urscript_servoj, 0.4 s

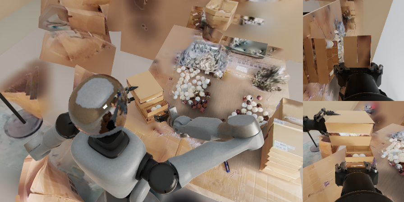R joints -141 -58 71 115 95 4 13, 446 53 184, 39 69 -61, 87 -50 0, 71. L joints 101 -54 -44 -117 -124 21 3, 469 228 267, 87 -49 -1, 0 -3 100, 91. Camera -228 -316 1273, 53 33 -78, 53 -85 0
servoj([-2.4623, -1.0137, 1.2436, 2.0106, 1.6602, 0.0721, 0.2321]) # right
rq_move(77) # right
servoj([1.7624, -0.9452, -0.7656, -2.0447, -2.1714, 0.3749, 0.0601]) # left
rq_move(27) # left

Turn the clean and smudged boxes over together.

rq_move(80) # right
servoj([1.7564, -0.9345, -0.7141, -1.9862, -2.1567, 0.3688, 0.1320]) # left
rq_move(128) # left
